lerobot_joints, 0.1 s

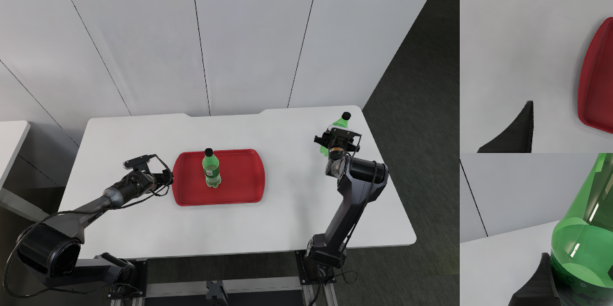R joints -22 110 -44 1 -46 -1, 453 -487 164, 89 -35 -30, -37 -93 0, 60. L joints -28 80 -41 29 37 -67, 286 231 159, 44 10 -89, 30 -95 4, 98. Camera -145 -34 987, 55 -2 -84, -7 -100 -2
{"right_j1.pos": -21.5, "right_j2.pos": 109.6, "right_j3.pos": -43.9, "right_j4.pos": 1.4, "right_j5.pos": -46.2, "right_j6.pos": -1.4, "right_grip.pos": 61, "left_j1.pos": -27.8, "left_j2.pos": 80.4, "left_j3.pos": -40.8, "left_j4.pos": 29.4, "left_j5.pos": 37.2, "left_j6.pos": -66.8, "left_grip.pos": 99}

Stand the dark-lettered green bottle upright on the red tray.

{"right_j1.pos": -21.3, "right_j2.pos": 109.2, "right_j3.pos": -43.6, "right_j4.pos": 1.5, "right_j5.pos": -46.3, "right_j6.pos": -1.8, "right_grip.pos": 20, "left_j1.pos": -27.8, "left_j2.pos": 80.4, "left_j3.pos": -40.8, "left_j4.pos": 29.4, "left_j5.pos": 37.2, "left_j6.pos": -66.8, "left_grip.pos": 99}
